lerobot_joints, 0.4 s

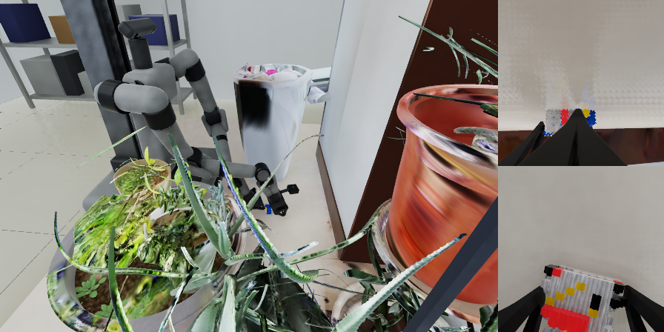R joints 2 -16 -10 -74 -25 55 -16, 498 -13 17, 35 21 -91, 35 -93 -8, 66. L joints -18 12 -75 -72 -110 11 -64, 414 -14 15, 61 19 -77, -23 97 6, 0. Camera 430 -843 818, -8 82 -56, 100 10 0
{"right_j1.pos": 1.9, "right_j2.pos": -16.1, "right_j3.pos": -9.8, "right_j4.pos": -73.7, "right_j5.pos": -25.4, "right_j6.pos": 55.4, "right_j7.pos": -15.7, "right_grip.pos": 73, "left_j1.pos": -18.1, "left_j2.pos": 12.2, "left_j3.pos": -75.1, "left_j4.pos": -72.0, "left_j5.pos": -109.8, "left_j6.pos": 10.5, "left_j7.pos": -64.3, "left_grip.pos": 0}

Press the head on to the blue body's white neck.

{"right_j1.pos": 3.9, "right_j2.pos": -15.0, "right_j3.pos": -10.9, "right_j4.pos": -76.5, "right_j5.pos": -25.1, "right_j6.pos": 57.0, "right_j7.pos": -16.0, "right_grip.pos": 66, "left_j1.pos": -18.1, "left_j2.pos": 12.2, "left_j3.pos": -75.1, "left_j4.pos": -72.0, "left_j5.pos": -109.8, "left_j6.pos": 10.3, "left_j7.pos": -64.2, "left_grip.pos": 0}
